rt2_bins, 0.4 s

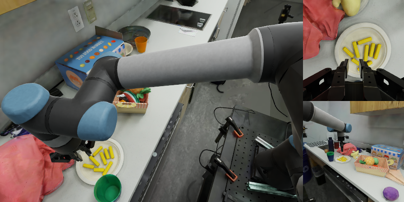R 626 339 110, -1 -5 -100, -46 -89 5, 22. Camera 335 411 631, 30 -56 -77, -88 -48 0

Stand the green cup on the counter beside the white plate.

0 84 165 149 114 139 66 189
